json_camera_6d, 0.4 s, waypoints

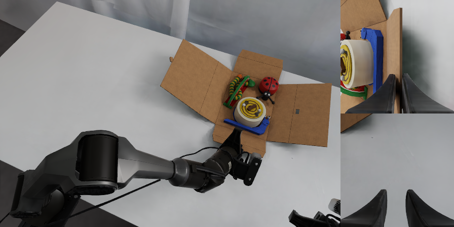R 335 232 532, 34 -11 93, 85 46 -26, 20. L 200 103 734, 54 -18 82, -24 90 36, 6. Camera 732, 0 -49 -87
{"right": {"position": [0.335, 0.232, 0.532], "rotation": [0.403, -0.881, -0.248, 0.848, 0.461, -0.260], "gripper": 0.020}, "left": {"position": [0.200, 0.103, 0.734], "rotation": [0.810, 0.387, -0.441, -0.238, 0.904, 0.356], "gripper": 0.006}}

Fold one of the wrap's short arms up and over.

{"right": {"position": [0.335, 0.232, 0.532], "rotation": [0.404, -0.881, -0.247, 0.848, 0.462, -0.261], "gripper": 0.020}, "left": {"position": [0.199, 0.103, 0.734], "rotation": [0.811, 0.391, -0.436, -0.242, 0.902, 0.357], "gripper": 0.000}}
